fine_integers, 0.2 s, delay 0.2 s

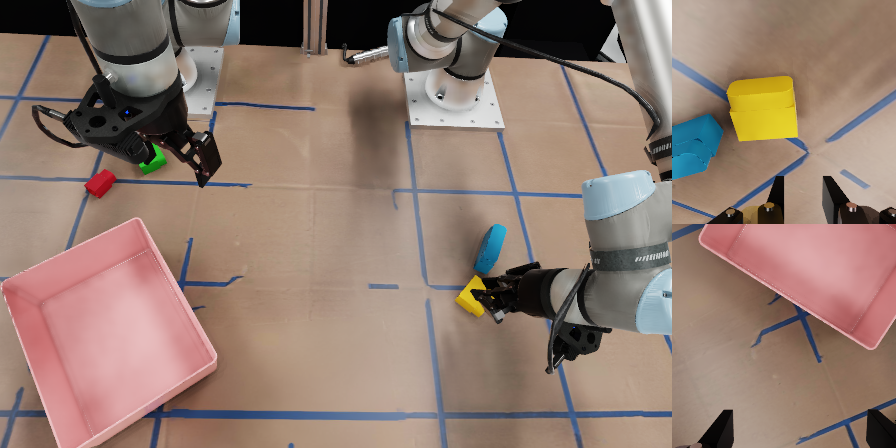R 496 -196 298, 4 -2 -100, -41 -91 0, 87. L 598 313 111, -38 -33 -87, 66 -75 -1, 28. Camera 877 -5 825, -49 7 -87, 1 100 7
49610,-19635,29757,30647,-6501,697,8695,59770,31280,11091,26867,10188,-7259,2775

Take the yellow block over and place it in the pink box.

49603,-19603,29736,30647,-6501,697,8760,58261,35059,7203,26243,11250,-7106,8088
